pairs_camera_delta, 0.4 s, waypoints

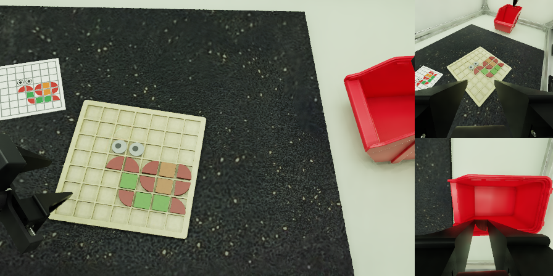R 353 -70 680, -10 44 89, 99 -5 13, 23. L -202 55 586, 49 -5 87, 60 74 -30, 53. Camera 691, 10 -44 -89

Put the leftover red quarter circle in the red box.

R: position x=-3 y=+31 z=+62 rotation rx=+0.0 ry=-0.5 rz=-0.9 grip=-8 | L: position x=+0 y=+0 z=+0 grip=-1
